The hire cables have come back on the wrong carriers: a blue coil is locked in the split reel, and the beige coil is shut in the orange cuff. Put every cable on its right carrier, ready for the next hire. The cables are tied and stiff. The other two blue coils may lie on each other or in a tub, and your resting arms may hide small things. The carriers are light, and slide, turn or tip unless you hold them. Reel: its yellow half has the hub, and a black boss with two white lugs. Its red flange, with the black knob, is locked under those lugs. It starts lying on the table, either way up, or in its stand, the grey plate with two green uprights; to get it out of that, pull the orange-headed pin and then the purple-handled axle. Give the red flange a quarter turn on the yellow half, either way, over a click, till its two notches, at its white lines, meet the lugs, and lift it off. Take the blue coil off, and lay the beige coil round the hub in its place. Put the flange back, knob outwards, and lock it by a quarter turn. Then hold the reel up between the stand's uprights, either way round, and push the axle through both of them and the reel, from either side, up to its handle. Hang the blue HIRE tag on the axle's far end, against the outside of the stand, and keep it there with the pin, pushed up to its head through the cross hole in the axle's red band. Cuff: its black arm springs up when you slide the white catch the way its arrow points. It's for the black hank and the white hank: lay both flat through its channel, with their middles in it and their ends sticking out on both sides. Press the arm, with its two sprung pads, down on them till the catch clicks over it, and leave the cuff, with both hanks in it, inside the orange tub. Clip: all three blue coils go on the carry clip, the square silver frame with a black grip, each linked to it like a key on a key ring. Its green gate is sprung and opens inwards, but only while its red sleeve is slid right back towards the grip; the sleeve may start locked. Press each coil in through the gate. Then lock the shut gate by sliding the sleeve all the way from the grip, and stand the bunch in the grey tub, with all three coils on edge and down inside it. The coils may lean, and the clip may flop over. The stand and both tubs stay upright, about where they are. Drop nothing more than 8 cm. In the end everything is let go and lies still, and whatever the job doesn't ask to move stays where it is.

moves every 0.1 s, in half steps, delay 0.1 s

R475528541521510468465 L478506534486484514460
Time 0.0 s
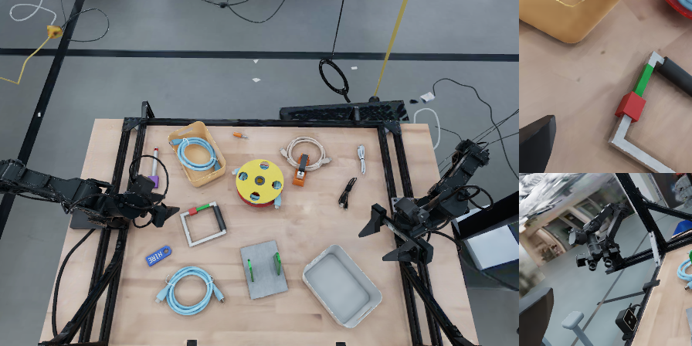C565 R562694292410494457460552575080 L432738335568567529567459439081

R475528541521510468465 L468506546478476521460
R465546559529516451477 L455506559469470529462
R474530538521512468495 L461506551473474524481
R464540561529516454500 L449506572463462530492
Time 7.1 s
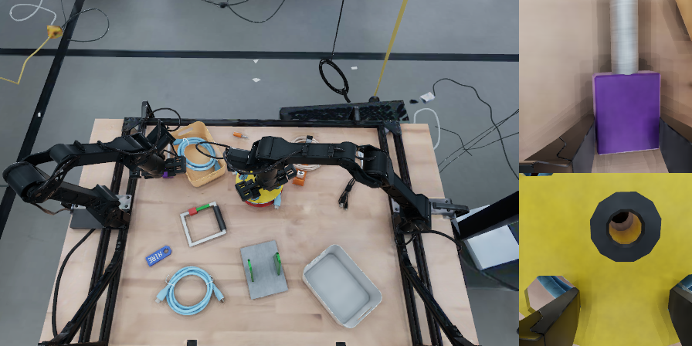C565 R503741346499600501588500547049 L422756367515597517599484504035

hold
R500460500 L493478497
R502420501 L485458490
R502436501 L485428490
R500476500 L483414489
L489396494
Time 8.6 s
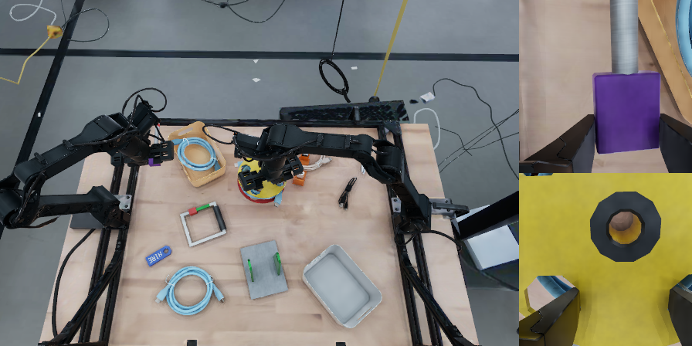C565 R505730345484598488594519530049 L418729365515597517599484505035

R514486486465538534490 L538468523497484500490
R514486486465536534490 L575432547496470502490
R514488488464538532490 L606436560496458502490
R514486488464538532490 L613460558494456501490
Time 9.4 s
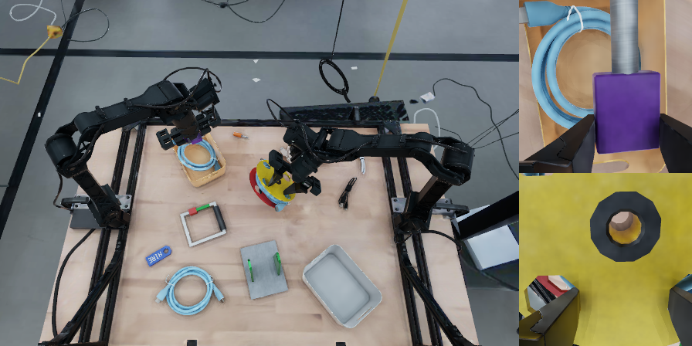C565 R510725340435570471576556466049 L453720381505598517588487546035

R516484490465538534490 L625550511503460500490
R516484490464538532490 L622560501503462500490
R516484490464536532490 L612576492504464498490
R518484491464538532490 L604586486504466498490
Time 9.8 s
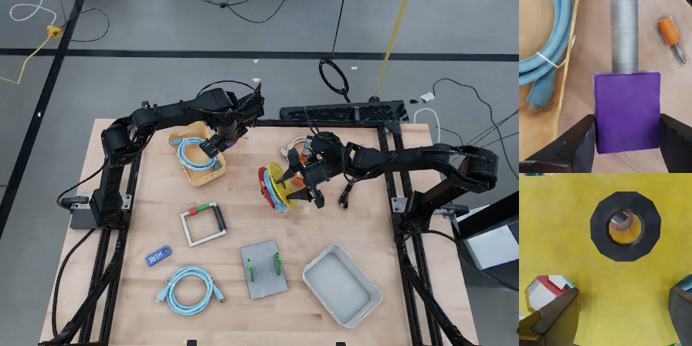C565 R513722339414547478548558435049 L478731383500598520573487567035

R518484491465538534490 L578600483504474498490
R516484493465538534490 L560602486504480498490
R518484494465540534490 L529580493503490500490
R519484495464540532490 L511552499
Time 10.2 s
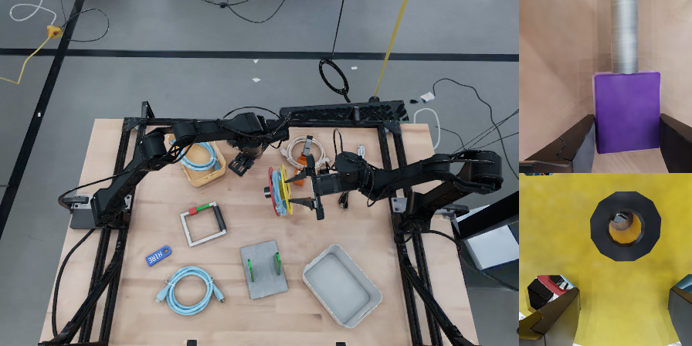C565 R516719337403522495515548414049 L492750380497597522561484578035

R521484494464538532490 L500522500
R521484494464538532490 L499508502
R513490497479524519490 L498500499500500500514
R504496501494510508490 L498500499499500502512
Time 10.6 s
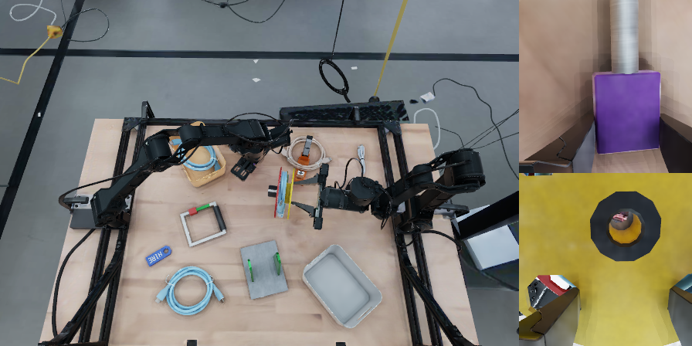C565 R519715335402503519483527405049 L493755380496597523560484578036

L498502499499500502510
hold
hold
hold
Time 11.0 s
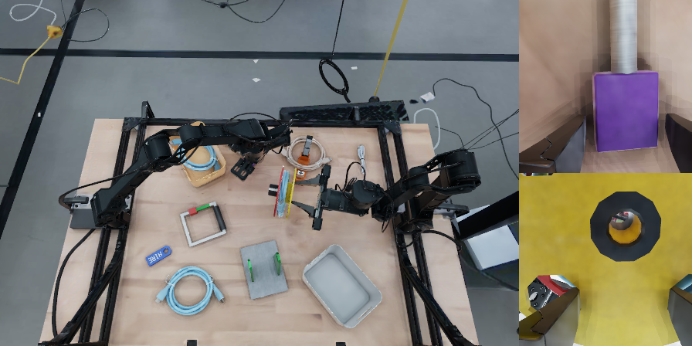C565 R520715335402501521480526405049 L493755380496597523560484578046

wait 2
L502452488504504498500
L502404476507508498500
L502388468532536492500
L499400466554560490500
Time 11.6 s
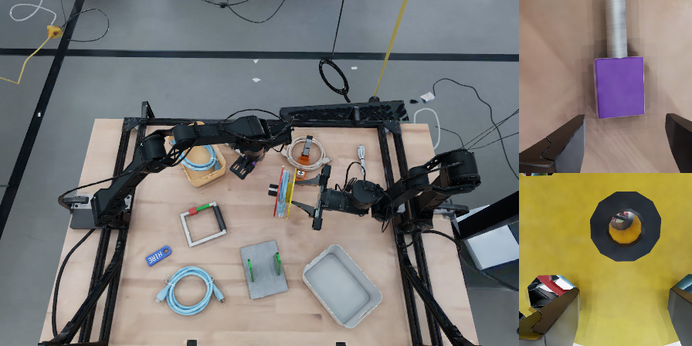C565 R520715335402501521480526405049 L493743377499596527564479574046

L496420463566572489500
L498422465566574489500
L498432465566574489500
L495442462567572490500
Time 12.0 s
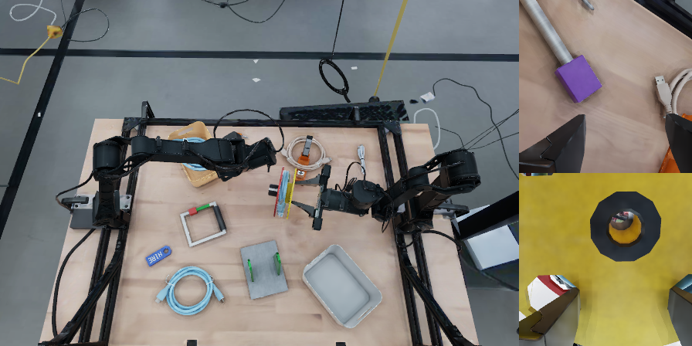C565 R520715335402501521480526405049 L493727369529576558586453520046

L496454461567572490500
L497462459566574489500
L497474459567576490500
L497480456567576490500
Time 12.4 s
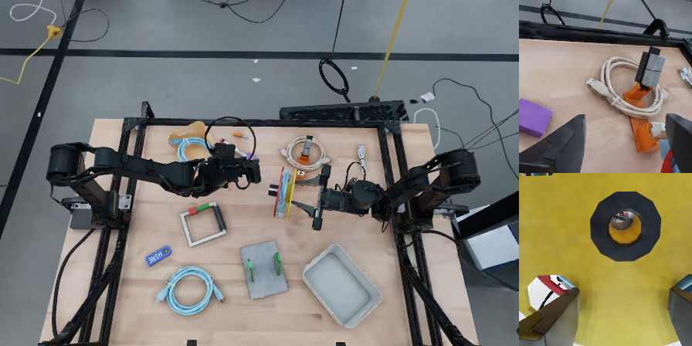C565 R520715335402501521480526405049 L493717360571540558570454445046

L495492455567574487500
L496498453567574487500
L495512452568576488500
L494522454568576488500
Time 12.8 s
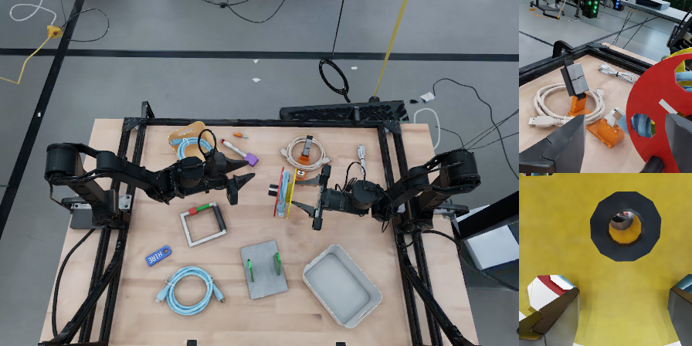C565 R520715335402501521480526405049 L492716353594515530532480408046

L493534451567576490500
L492542450567576490500
L495530471539544493500
L500508490514516496500
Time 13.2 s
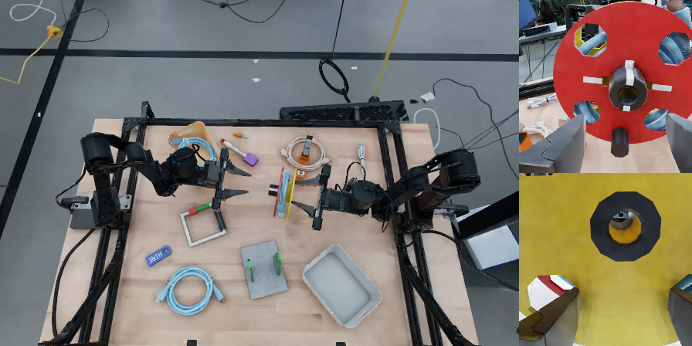C565 R520715335402501521480526405049 L491723343598505483482522404046

hold
hold
hold
hold
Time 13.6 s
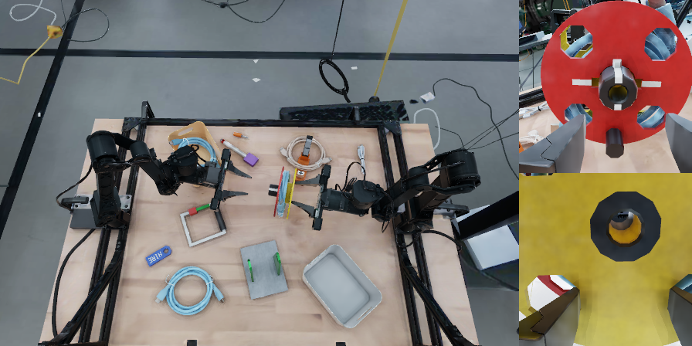C565 R520715335402501521480526405049 L491723343598504480480524405046

L506502499539500493500
L511504499579500484500
L515504497600502481500
L517504498602502479500
L517504498600502481500
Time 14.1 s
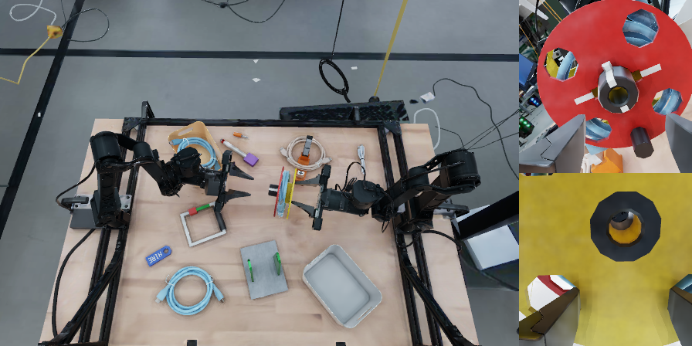C565 R520715335402501521480526405049 L493724342598505480483570431046

L516504500600500481500
L516504500599500479500
L516506500599500479500
L538502495582500478500
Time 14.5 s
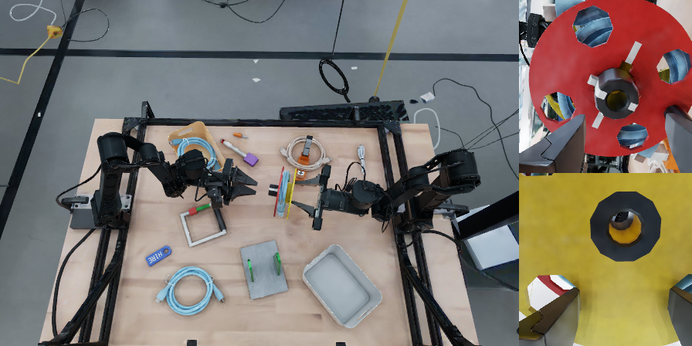C565 R520715335402501521480526405049 L496725342598504481494600493046

L557500490562500478500
L564496487530500485500
L560494489511498493500
L535498495500500500471
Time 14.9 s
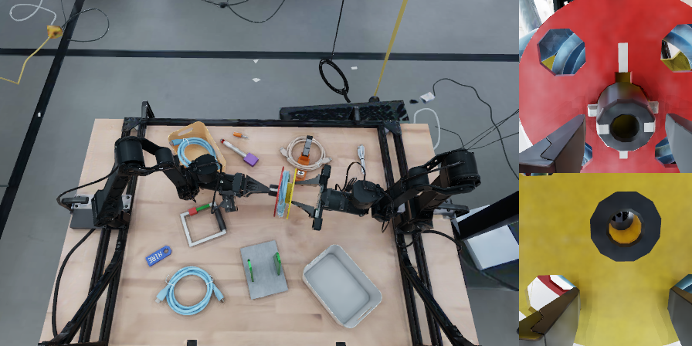C565 R520715335402501521480526405049 L508725340598499481507595529046

L511502499500500500471
L500504503500500500481
L502500501500500500484
L500500500500500500484
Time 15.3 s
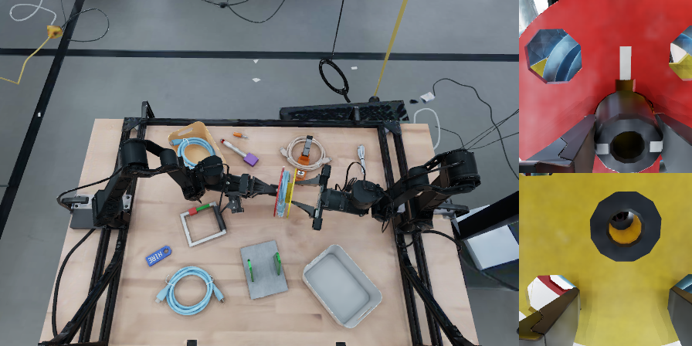C565 R520716335402502521480526406049 L510725340598499481507595529035

L500500500500500500484
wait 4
R500500500500500500514
R500502500500500500514
R500500500500500500511
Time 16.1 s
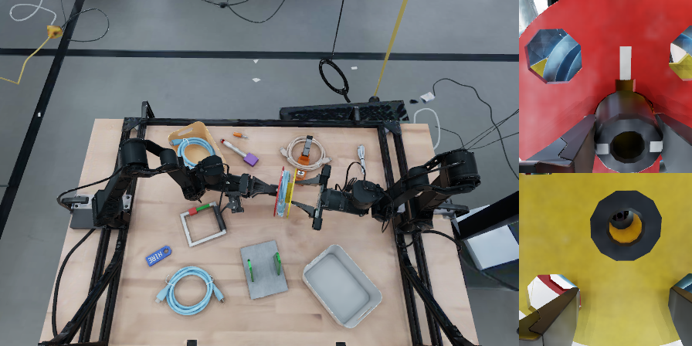C565 R520715335402501521480526406055 L510726340598499481506596529035

hold
hold
hold
hold
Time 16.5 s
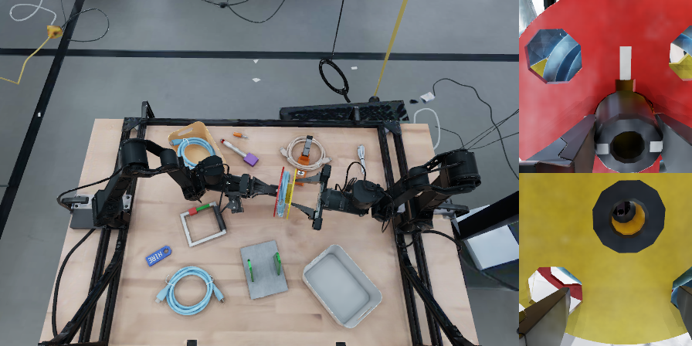C565 R520715335402501521480526406061 L510726340598499481506596529035

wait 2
R553502489498500483500
R593504480497500472500
R582510484497500475500
R535508495498500490500 L499496502472496516490
R506496499 L496494502444492534490
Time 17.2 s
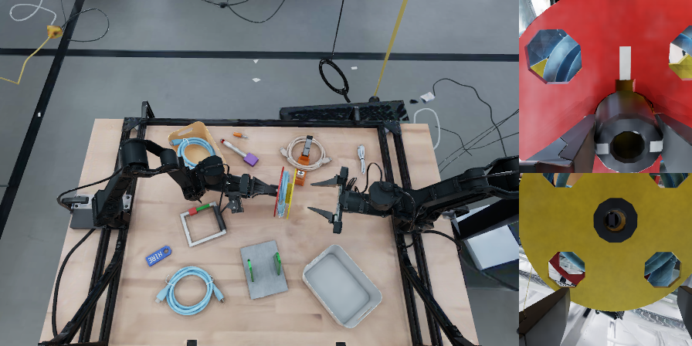C565 R533716333403515521484527405061 L510726340598501482504596527035

L493496502429490543490
L495498503431486542490
L495498503431482542490
L495496503432480540490
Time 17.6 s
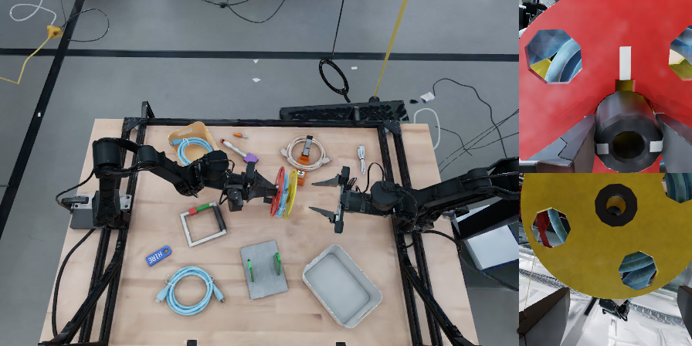C565 R533715332403514520484527405061 L508726340597521486476595481035

L493498502435476540490
L494498501435472540490
L493500502436468541490
L493502502436466541490
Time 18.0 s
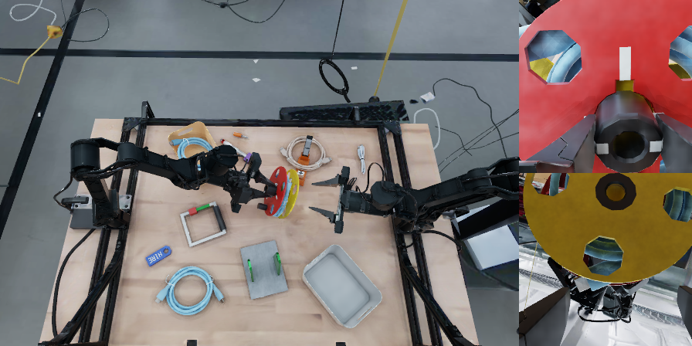C565 R533715332403514520484527405061 L507726340588546490460561432035

R516510500539492490474 L492502504439462541490
R531516497578482480474 L493504502442458540490
R529516495600478475484 L493504502447454540490
R518506497600480478500 L493508502449452541490
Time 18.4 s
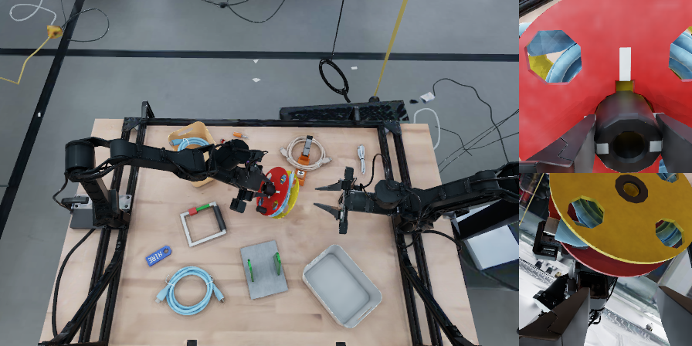C565 R537717332403517516498564423036 L505726341575566492474518405035

R510508500599480479500 L493508502452448541490
R507516501598482477500 L492510501453446542490
R500524500597482475500 L490510502457442540490
R494532501597482473500 L489512504462440541490
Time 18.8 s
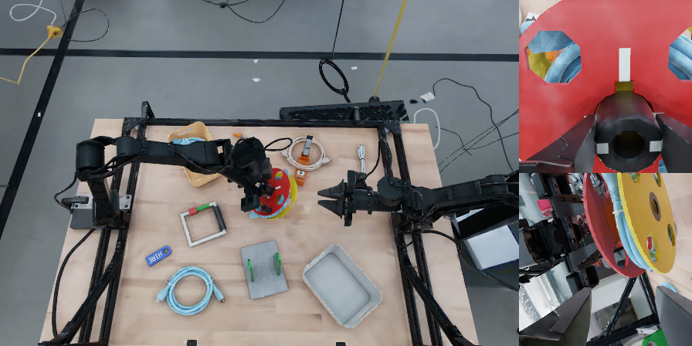C565 R539720332403521515518597481036 L503728341556583493511485402035

R489540504595482471500 L489514504467438540490
R486548504596482470500 L490516502470436540490
R483554505595482468500 L490518502476432540490
R482558506596480467500 L490518502480430541490
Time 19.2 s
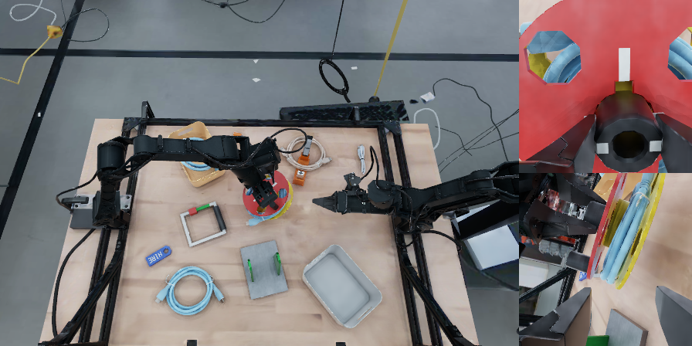C565 R537728333406529517534585539036 L502731342536593496552476418034

R471548507595480468500 L490518502486430540490
R457538509595480471500 L490518502489430540490
R446532510597480473500 L490534502494440533490
R437528511597478473500 L492546501497450529490
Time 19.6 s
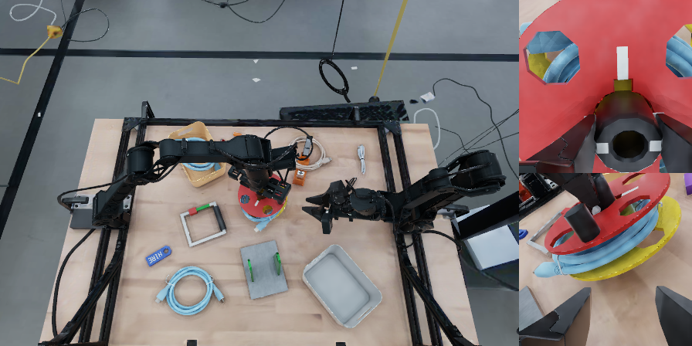C565 R530737334410535524537534586036 L500735343510599498589490455034

R461516507559486484500 L496552502500474516490
R486506504519496495500 L497550500501490506490
L500530500
L502510501
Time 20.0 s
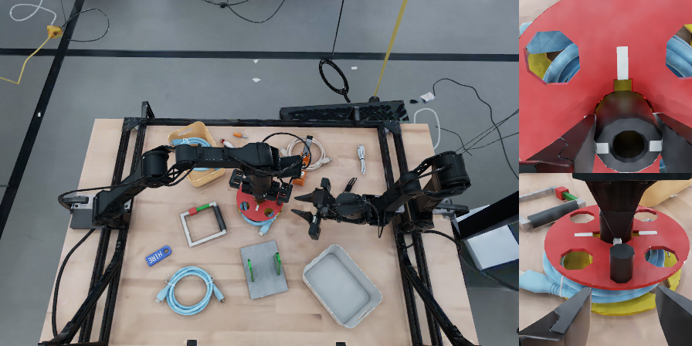C565 R523740335411535528530500595036 L499745343501600499595499470034

L499504502
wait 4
L498504499
hold
R468508511499496502500
R436514523500494503500
R434512521500494503500
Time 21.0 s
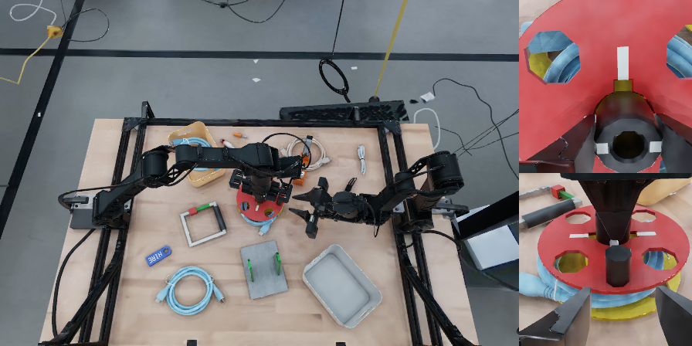C565 R520741337410535528530500595036 L499745343501600499595499470034

R450512511
R477510507500500500471
R492502504500500500471
R500500500500500500481
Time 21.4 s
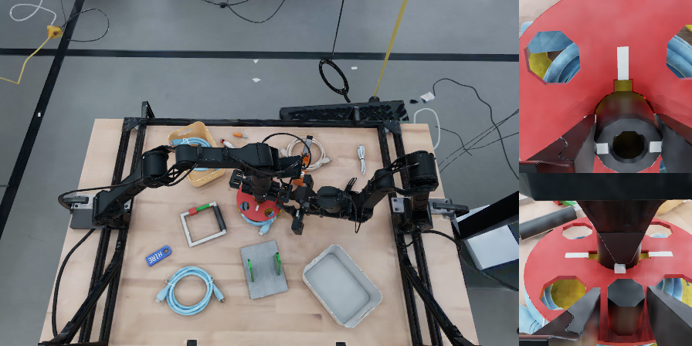C565 R511743339410534526528500596022 L499745343501600499595499470034

R500500500500500500490
R500500500500500500490
R500498500500500500490
hold
hold
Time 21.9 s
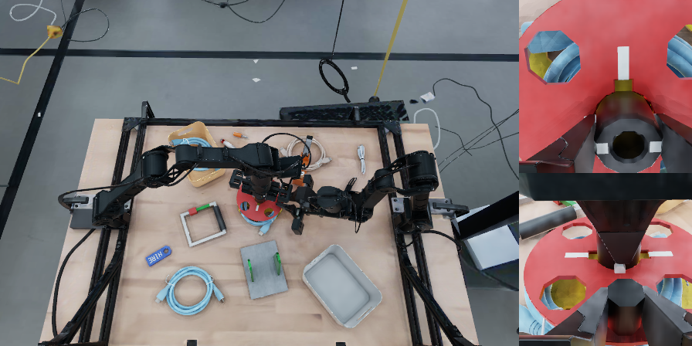C565 R511743339410534526528500596018 L499745343501600499595499470034

L498500499500462500490
L500500500497424500490
L500500500497404500490
L498500499497404500490
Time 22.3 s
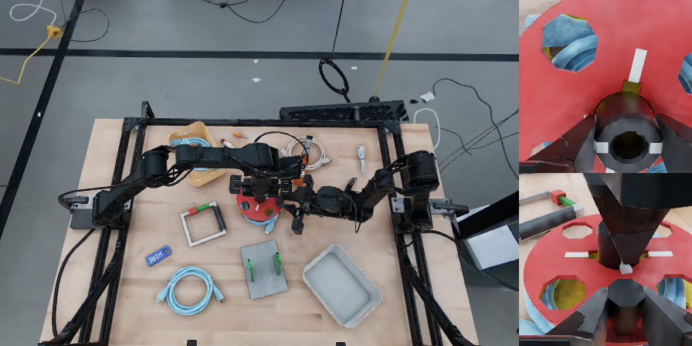C565 R511743339410534526528500596018 L499745343501600500600499502034

L498502499497406500490
L498502499497406500490
L499500502497406500490
L498502499497406500490
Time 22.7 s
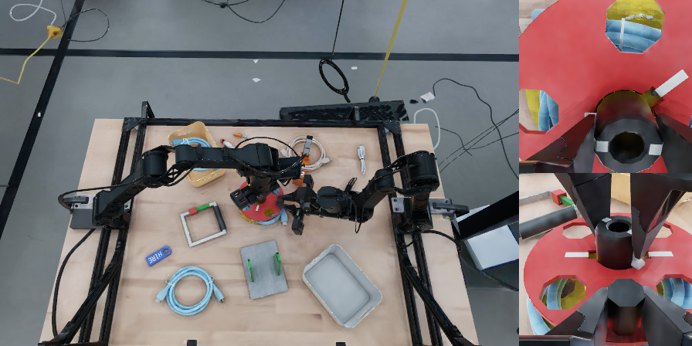C565 R511743339410534526528500596018 L499745343500600499573500569035

L499502502498404499490
L499500502498404499490
L498500499497442500490
L500500500500482500490
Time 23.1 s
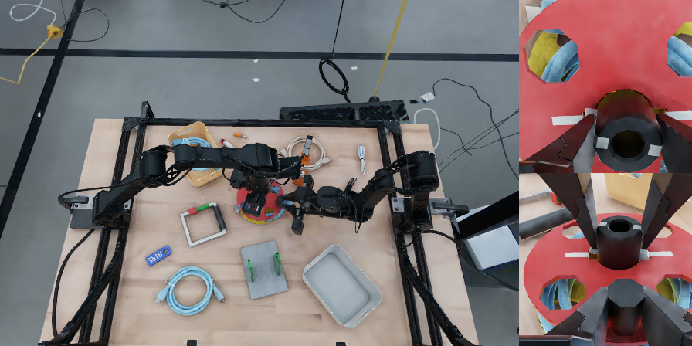C565 R511743339410534526528500596018 L498745343501600500520500598035

hold
hold
hold
L498500499499490502490
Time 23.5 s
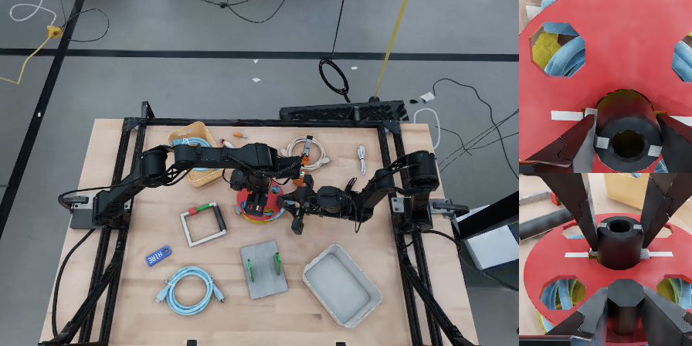C565 R511743339410534526528500596018 L498745343501600500522500598035

L500502497499482502490
L501500498498480499490
L500500500500478500490
L499502502500486500490
